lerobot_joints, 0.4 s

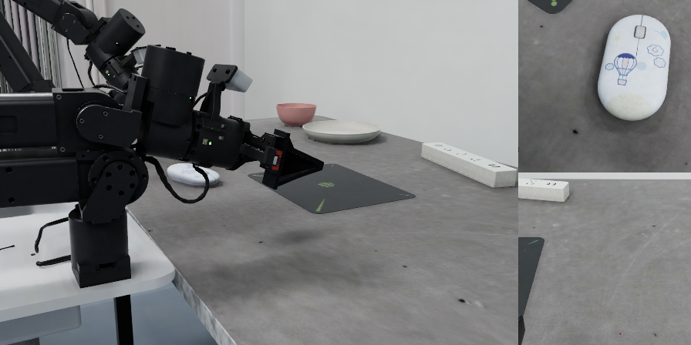R joints -6 0 0 -13 -2 -3, 235 -325 117, 96 -9 -26, -8 -100 4, 89. L joints -42 57 29 -19 5 12, 197 99 96, 42 -52 -74, -82 -58 -5, 89. Camera -105 -855 273, 46 85 -27, 88 -48 0
{"right_j1.pos": -6.4, "right_j2.pos": 0.0, "right_j3.pos": 0.0, "right_j4.pos": -13.4, "right_j5.pos": -1.9, "right_j6.pos": -3.0, "right_grip.pos": 100, "left_j1.pos": -41.6, "left_j2.pos": 56.7, "left_j3.pos": 28.7, "left_j4.pos": -19.1, "left_j5.pos": 5.2, "left_j6.pos": 12.2, "left_grip.pos": 100}

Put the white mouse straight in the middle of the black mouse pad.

{"right_j1.pos": -6.4, "right_j2.pos": 0.0, "right_j3.pos": 0.0, "right_j4.pos": -13.4, "right_j5.pos": -1.9, "right_j6.pos": -3.0, "right_grip.pos": 100, "left_j1.pos": -43.9, "left_j2.pos": 64.3, "left_j3.pos": 30.4, "left_j4.pos": -15.1, "left_j5.pos": 9.6, "left_j6.pos": 15.2, "left_grip.pos": 100}
